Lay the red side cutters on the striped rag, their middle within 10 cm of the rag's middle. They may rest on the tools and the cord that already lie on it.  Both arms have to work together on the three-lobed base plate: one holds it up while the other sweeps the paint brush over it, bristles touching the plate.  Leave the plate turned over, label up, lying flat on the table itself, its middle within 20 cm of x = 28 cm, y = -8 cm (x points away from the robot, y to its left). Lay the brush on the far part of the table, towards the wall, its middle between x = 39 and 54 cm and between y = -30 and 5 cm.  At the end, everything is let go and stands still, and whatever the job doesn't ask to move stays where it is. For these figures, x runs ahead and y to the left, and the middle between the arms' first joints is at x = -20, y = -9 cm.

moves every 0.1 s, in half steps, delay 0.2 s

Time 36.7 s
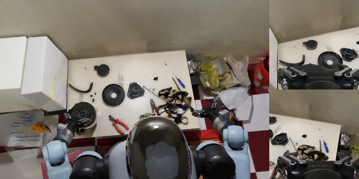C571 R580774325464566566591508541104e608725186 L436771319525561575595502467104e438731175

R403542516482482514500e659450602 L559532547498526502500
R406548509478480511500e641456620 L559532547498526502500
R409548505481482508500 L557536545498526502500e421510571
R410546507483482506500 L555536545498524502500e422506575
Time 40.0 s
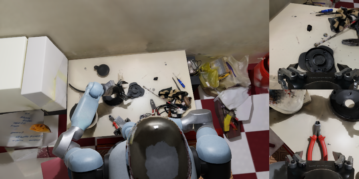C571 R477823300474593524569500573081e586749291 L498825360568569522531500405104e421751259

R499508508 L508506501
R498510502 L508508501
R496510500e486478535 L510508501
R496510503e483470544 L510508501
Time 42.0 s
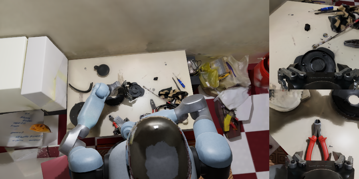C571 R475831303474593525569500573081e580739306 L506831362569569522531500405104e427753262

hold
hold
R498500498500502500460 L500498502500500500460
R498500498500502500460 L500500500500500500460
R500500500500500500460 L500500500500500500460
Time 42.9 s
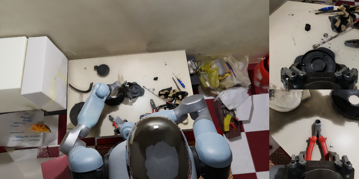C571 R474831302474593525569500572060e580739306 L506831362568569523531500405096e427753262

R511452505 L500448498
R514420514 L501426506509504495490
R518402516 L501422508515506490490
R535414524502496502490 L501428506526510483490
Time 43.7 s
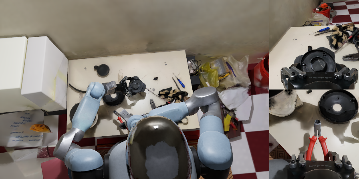C571 R488811308473594523567501574060e596726312 L508807364581550530523520405096e422752257

R599494548502492500490 L497446510533510478490
R599494548502492500490e586412492 L497456510526508481490
R601494549500492498490e578406489 L501462508522508485490
R600494552502492498490 L501472508518506488490
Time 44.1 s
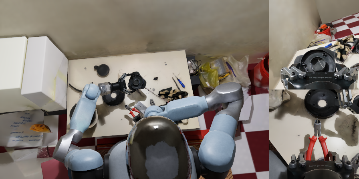C571 R508811317471593521562501579060e615711310 L508795366590529532519540410096e422752256

R600496552502492498490 L499474510513504492490e517508506
R603498549502492498490 L497486506507502495490e514506502
R604496555502492500490e555426462 L497494506
R604496553500492500490e547428463
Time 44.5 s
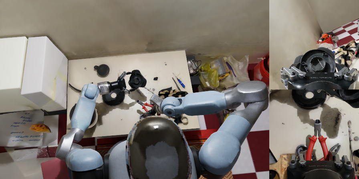C571 R531810328470593519555501583060e631694303 L509791367593520531519547414096e424753257

R606496557502492498490
R604496557502494498490 L500496502
R604498555502494498490 L500496502
R594504554504494498490 L500496502
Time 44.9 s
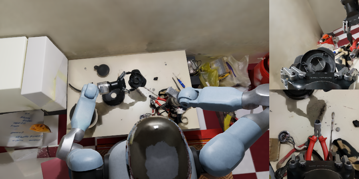C571 R549810335469594516550502587060e639684296 L509791367593520531519547414096e425753257

R587514549
R560528534500500500490
R541540525
R525538513
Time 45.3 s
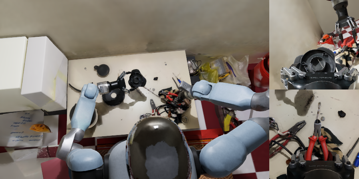C571 R566814345468593517547500588060e643681291 L509791367593520531519547414096e425753257

R519532506
R507516505
R502504502
hold
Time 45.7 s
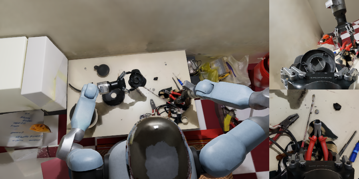C571 R570819346469594516547500588060e642683292 L509791367593519531519547414096e425753257

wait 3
R498504500
R498508500
R500512500
R502510500
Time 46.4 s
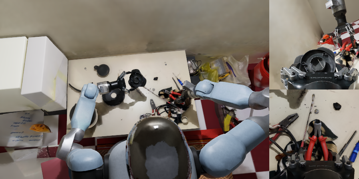C571 R569819346468593516547501588060e641683293 L509791367593519531519547414096e425753257

R502510500
R500512500
R500514500
R500510500
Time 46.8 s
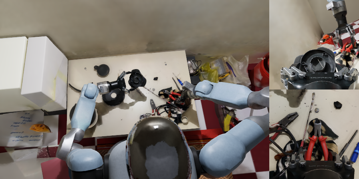C571 R569821346468593516547500588060e641684294 L509791367593519531519547414096e425753257

R502510500
R502512500
R502514500
R500500500
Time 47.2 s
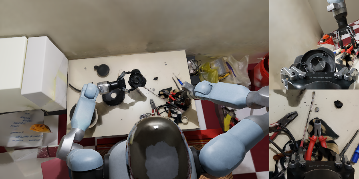C571 R569823346468593517547500588060e640685294 L509791367593519531519547414096e425753257

R500500500
hold
hold
hold
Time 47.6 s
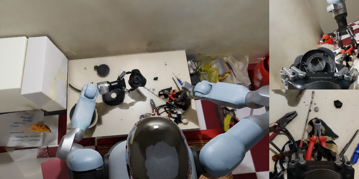C571 R569823347468593517547500588060e640685295 L509791367593519531519547414096e425753257

hold
R500502498500500500517
R500502498500500500517
R500500498500500500515
R500500500500500500505
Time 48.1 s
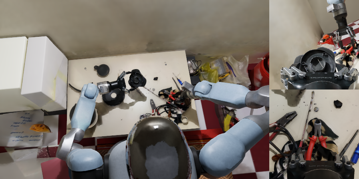C571 R569823346468593517547500588073e640685295 L509791367593519531519547414096e425753257

hold
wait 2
R506472499
R513446495
R506422497501502506500
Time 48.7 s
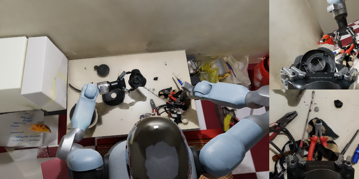C571 R569822346468594516547501588076e641684293 L509791367593519531519547414096e425753257

R495414495500504514500
R471434503499512528493
R450454512497520538493
R444472509495522544488
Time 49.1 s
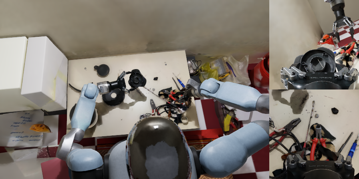C571 R566805346456588518552509585073e646680284 L509791367593519531519547414096e425753257

R444476509492522545491e506528483
R448480510493522543488e504534486
R446478512495524544492
R445480507494522546488
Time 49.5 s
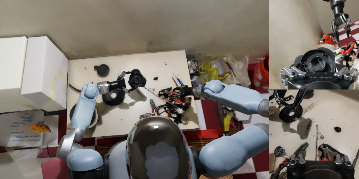C571 R555800349435572523558528576061e647683282 L509791367593519531519547414096e425753257

R441480507494520546492
R444480509493522543488
R443480507492522545492
R445480505495520544489
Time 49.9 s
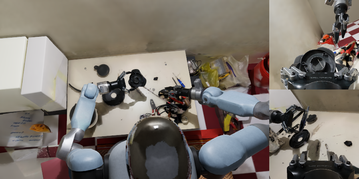C571 R542794351419548534557551564048e646691283 L509791367593519531519547414096e425753257

R447484504495520542492e481564504
R455484507496518536491e482560498
R461490503494514530494
R473492505498510520495
